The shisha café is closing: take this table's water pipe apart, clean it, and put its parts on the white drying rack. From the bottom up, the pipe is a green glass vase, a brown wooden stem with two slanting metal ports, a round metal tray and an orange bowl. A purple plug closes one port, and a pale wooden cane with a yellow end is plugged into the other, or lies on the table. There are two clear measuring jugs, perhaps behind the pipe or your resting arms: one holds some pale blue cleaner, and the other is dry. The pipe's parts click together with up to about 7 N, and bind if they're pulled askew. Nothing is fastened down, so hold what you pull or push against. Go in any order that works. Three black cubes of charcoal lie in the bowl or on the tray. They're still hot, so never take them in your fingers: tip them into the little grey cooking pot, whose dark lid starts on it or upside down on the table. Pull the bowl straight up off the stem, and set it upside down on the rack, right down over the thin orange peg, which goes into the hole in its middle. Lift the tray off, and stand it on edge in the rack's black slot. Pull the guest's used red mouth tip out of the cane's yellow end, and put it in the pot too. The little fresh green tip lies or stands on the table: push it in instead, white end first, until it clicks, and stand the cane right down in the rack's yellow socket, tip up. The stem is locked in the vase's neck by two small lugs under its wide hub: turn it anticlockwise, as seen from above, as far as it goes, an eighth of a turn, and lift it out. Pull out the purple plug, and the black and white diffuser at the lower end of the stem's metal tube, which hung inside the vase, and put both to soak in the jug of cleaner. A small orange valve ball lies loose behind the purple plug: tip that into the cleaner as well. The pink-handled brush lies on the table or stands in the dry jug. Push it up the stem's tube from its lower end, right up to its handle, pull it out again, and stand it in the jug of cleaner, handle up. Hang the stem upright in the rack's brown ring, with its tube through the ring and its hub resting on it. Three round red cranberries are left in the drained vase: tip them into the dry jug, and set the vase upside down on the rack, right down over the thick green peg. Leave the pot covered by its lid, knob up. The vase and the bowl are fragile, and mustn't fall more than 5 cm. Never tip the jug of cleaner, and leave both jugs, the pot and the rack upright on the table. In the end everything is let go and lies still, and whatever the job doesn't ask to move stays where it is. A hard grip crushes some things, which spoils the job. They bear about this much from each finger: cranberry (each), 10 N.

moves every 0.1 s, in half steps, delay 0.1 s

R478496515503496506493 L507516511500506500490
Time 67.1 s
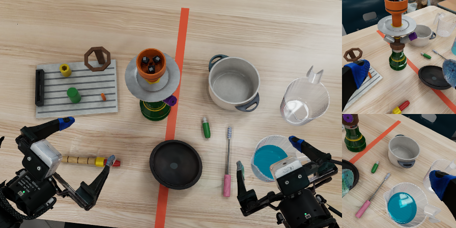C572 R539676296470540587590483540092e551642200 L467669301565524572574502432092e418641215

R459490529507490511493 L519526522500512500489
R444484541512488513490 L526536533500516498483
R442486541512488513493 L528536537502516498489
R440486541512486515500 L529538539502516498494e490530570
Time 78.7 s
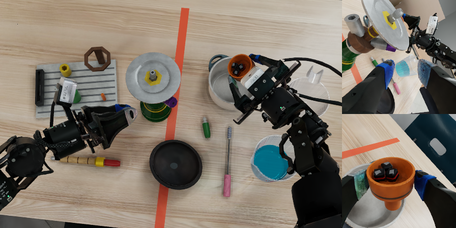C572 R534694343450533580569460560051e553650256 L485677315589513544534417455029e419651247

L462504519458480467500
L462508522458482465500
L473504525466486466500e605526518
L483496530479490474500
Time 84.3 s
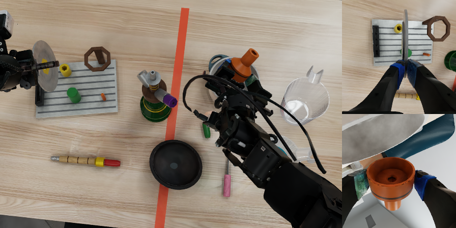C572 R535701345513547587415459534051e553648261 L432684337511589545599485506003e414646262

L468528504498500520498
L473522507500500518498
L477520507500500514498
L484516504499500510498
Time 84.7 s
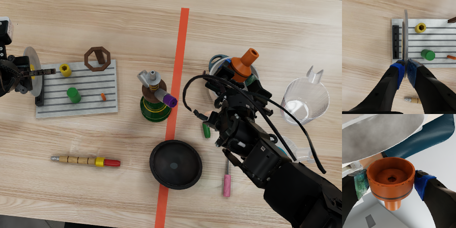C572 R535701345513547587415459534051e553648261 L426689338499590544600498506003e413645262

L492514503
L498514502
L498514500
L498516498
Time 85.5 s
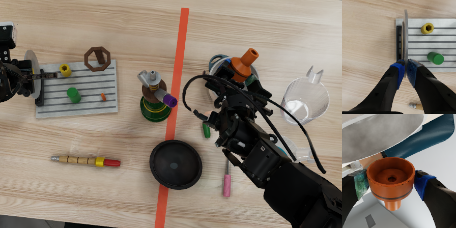C572 R535701345513547587415459534051e553648261 L426694338498590544600499506003e415646263

L496502498
hold
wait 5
L498506500
L496512500500500502498
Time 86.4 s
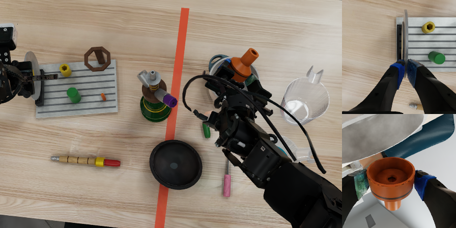C572 R535701345513547587415459534051e553648261 L426694338497590544600500506003e415646262

L494514499
L498514498
L498514498
L498514498
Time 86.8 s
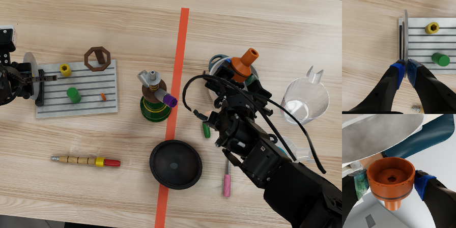C572 R535701345513547587415459534051e553648261 L424697338496589545600501506003e415647262

L498514498
L498514498
L498510498
L498504498
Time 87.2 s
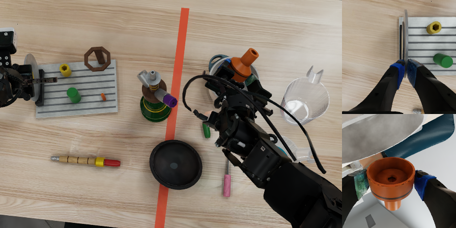C572 R535701345513547587415459534051e553648261 L424699338497589545600500506003e416647262

L498502498
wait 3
R492476501502498502490 L498506496
R484454500504494504490 L498510496500498500498
R463446496507486505490 L498508496500498500526
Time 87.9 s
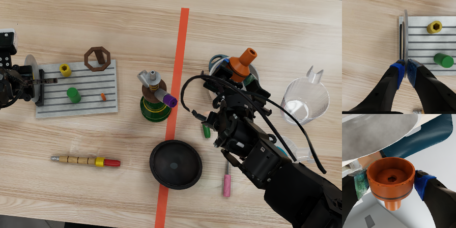C572 R533698344510546588415458532051e554648260 L424700338497589545600500506003e416648262

R449448496509482505490 L498504498500498500526
R437450495509478505490 L500500500500498500519
R463470496504486504490e511486509
R466468498506488503490
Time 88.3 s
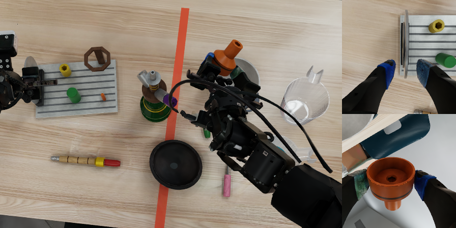C572 R523688344498541591413454519051e557645260 L424700338496589545600501507027e416648262

R457460497509484505490
R441452495509480507490
R461466496504486504490
R461466496506486503490 L501486494
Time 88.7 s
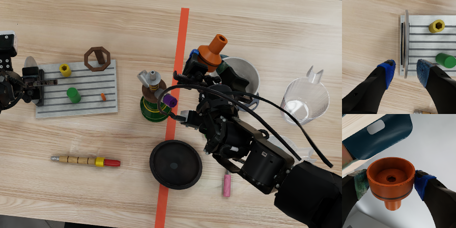C572 R514681343487537592414450508051e559643261 L424700338496589545600501507027e415647261

R455460495509482505490 L501472488
R443452495509480507490 L498464486
R464466498507486505490 L497476490
R484486500502494502490 L516466496500506496500
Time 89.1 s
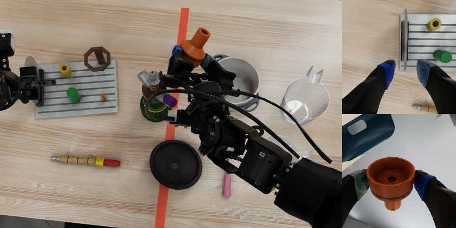C572 R506674342476531592415448496051e559642262 L424695336496589545600501507027e414646260

R496498498 L532450498497512494500
L529448505502512496500
L538448514503514494500
L550452512499516490500
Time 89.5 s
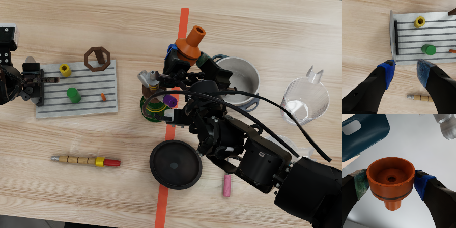C572 R505673342475531592415447495051e559642263 L430688335502590543600497500027e413645262

L560446517499520490500
L542466511499516494500
L540464514499516494508
L548458513497518492508
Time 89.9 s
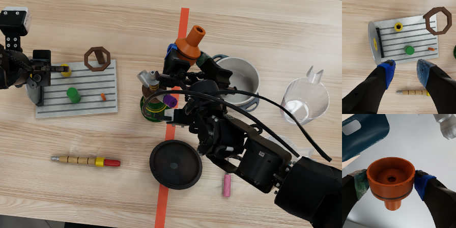C572 R505673342475531592415447495051e559642263 L439680337512591540599492489031e414643267

L558446517499520490505e505474542
L560448513499520492506e503468542
L554450512500520496505
L556450512500520496500
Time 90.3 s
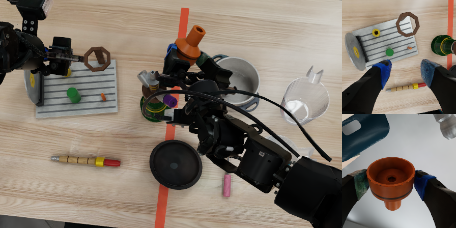C572 R505673342475531592415447495051e559642263 L451671340523590537596486476039e416640274

L537468510500512496500
L539470508500512498505e503472528
L551468502498518498505e506466534
L559458505500522500500
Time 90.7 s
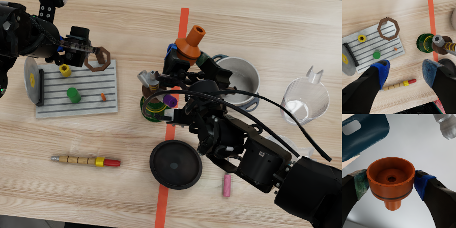C572 R505673342475531592415447495051e559642263 L461665340529590531592482465043e419636280

L563460505502522500505
L571464502502522500500
L571466502502522502500e528466537
L542478501502514502500e509464525
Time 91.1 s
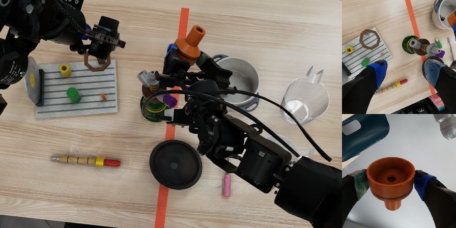C572 R505673342475531592415447495051e559642263 L475658340534590526586481452048e425632287

L539486506505514506500
L553490506503518506500
L575484505503524506500
L574492510507524509500e550468532
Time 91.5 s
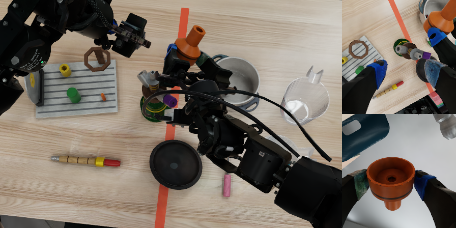C572 R505673342475531592415447495051e559642263 L486655341535590524580484442048e431627292

L572500510507522511500e550466528
L563504509507520511500
L541500507505514507500
L533502506505510506500
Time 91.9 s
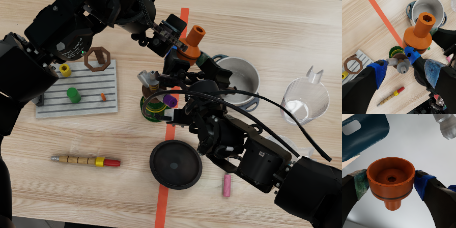C572 R505673342475531592415447495051e559642263 L499656341533592522572491431048e441623297

L531502510505510506500
L535504506505510506500
L527502507504508504500e521480508
L519502504502506504500e515480506
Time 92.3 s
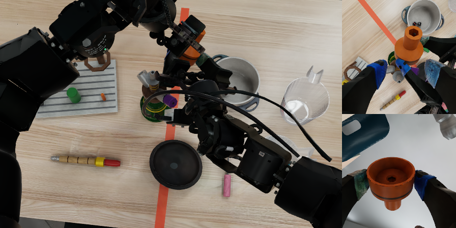C572 R505673342475531592415447495051e559642263 L505657342531592523568495427048e446622298

L511500507505506506500
L515498506504506504500
L515500504
L515500504502504502500
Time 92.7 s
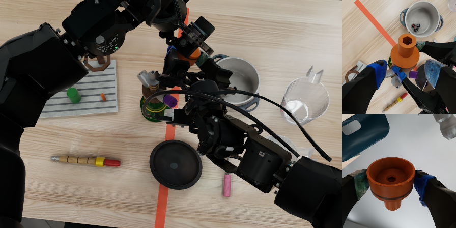C572 R505673342475531592415447495051e559642263 L508658343530593523566497425048e449620299

L513500505502506504500
L508498503
L502496504
L498498504
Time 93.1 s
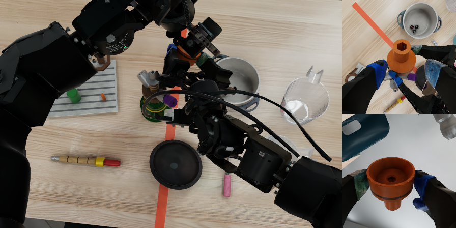C572 R505673342475531592415447495051e559642263 L510658343530593522564498424048e452619299

L498498504
L498498504
L500498502
L500498502
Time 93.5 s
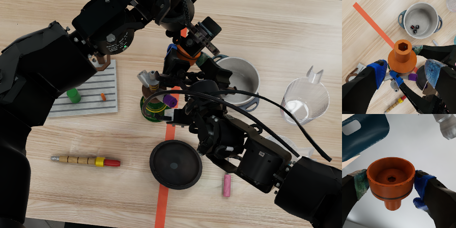C572 R505673342475531592415447495051e559642263 L509658343529593522564498423048e452619299

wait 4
L504522504
L509544509500498498500
L509550507
L504546502
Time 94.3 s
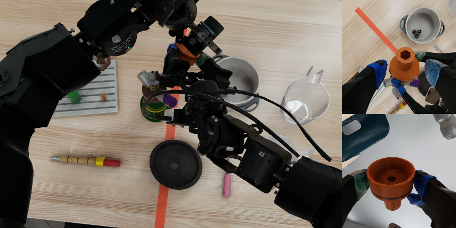C572 R505673342475531592415447495051e559642263 L511663345530592524565499424048e453620299

L504524500496498500463
L500512498496500500463
L500506498498500500475
L498504498500500500487
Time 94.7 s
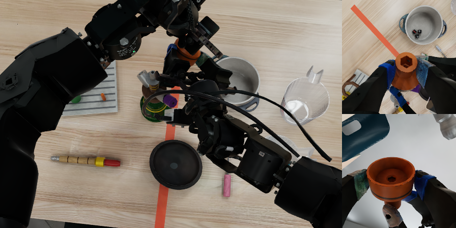C572 R505673342475531592415447495051e559642263 L512665346530592523565498424025e455622298

L498504498500500500487
L498504498500500500487
R500500502500500500522 L498504498
R500500502500500500522 L498504498
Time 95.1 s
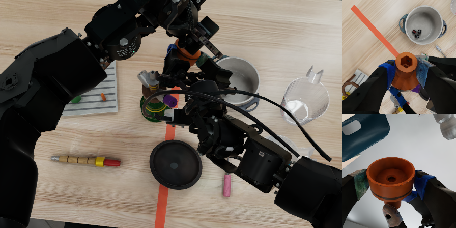C572 R505673342475532592415447495057e559642263 L511666346530592524565498424025e455622298

R500500500500500500515
hold
hold
hold
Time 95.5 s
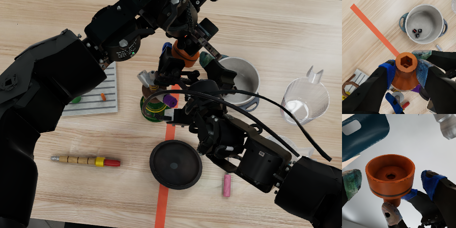C572 R505673342475531592415447495072e560642262 L511666345530593523565498424025e454622298

hold
R504498483
R510494467498502500500
R516486450
R517480438
R509484459 L477498513504492496490
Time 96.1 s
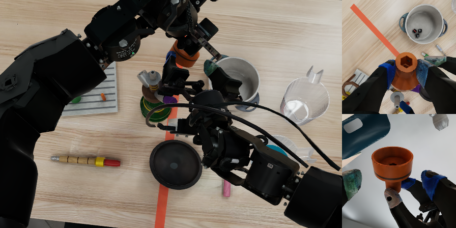C572 R508670334476531592415448495072e563641259 L511666345530593523565498424025e452622298

R500494486 L453496526507484489490
L430496522509480491490
L427492512513482492490
L430490506515486492490
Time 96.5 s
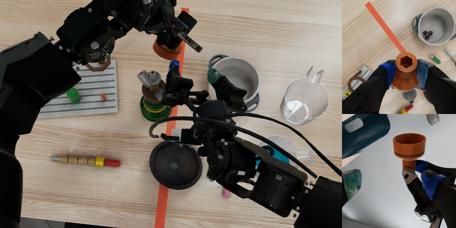C572 R508669332476531592415448495072e565640256 L499664350532589534573500432025e442624296

L436488483518492500490
L441486463521496506490
L450486449521500508490e431514464
L464492464515500506490e455512473
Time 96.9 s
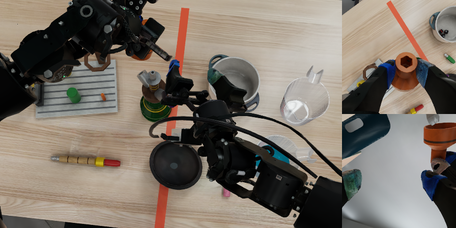C572 R508669332476531592415448495072e565640256 L487661345528583549576512436025e428626291

L466512466514500498490
L456522465520496496490
L442536454520494496490
L454550467517496490490
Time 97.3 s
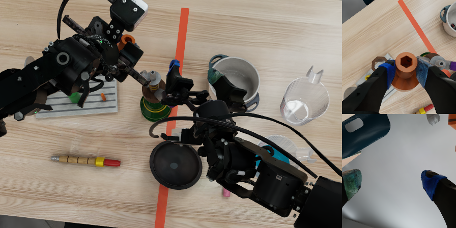C572 R509669332476531592415448495072e565640256 L478664339528574560578519441025e417630282

L459566481513494486490
L458574487510492485490
L469552490505494491490
L471558491501494490490
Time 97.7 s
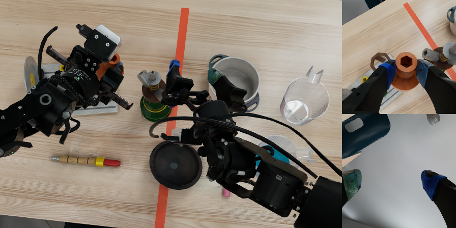C572 R509669332476531592415448495072e565640256 L471676336532567567582516445025e410633272

L476560501506494481490e496528464
L468576498504492483490e500532462
L470578497504490483490
L478572499504492481490
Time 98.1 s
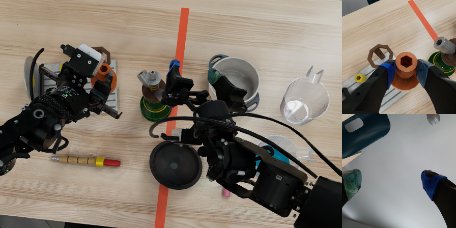C572 R509669332476531592415448495072e565640256 L467686338538556574585509449025e409638266

L481558496502494486490
L482546498501494490490
L486538502503496492490
L488534501503496494490
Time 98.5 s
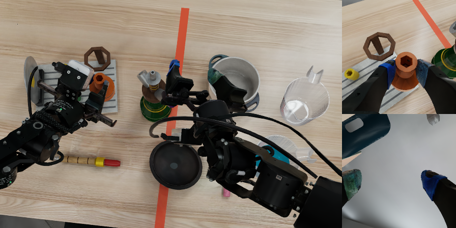C572 R509669332476531592415448495072e565640256 L464695337541550576587503452025e411642263

L490528499501496494490
L496516498
L498514500
L500514500
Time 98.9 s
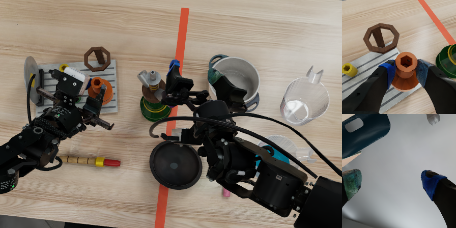C572 R509669332476531592415448495072e565640256 L462699337541549577588501453025e412644263

L500516498
L502518498
L502518498
L502514498
